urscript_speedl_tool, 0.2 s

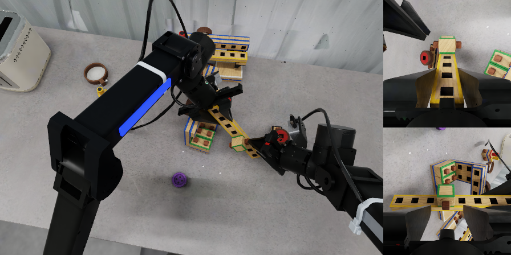R 165 592 182, -60 65 47, -59 -75 29, 49. L 85 569 247, 58 76 -28, -80 60 -4, 31. Camera 757, 0 93 37, 100 0 0

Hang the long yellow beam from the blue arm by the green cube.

speedl(in_tool([0.000, -0.003, -0.001, 0.02, 0.00, 0.02]), a=5) # right
rq_move(118) # right
speedl(in_tool([0.000, -0.001, 0.002, 0.00, 0.00, 0.01]), a=5) # left
rq_move(255) # left
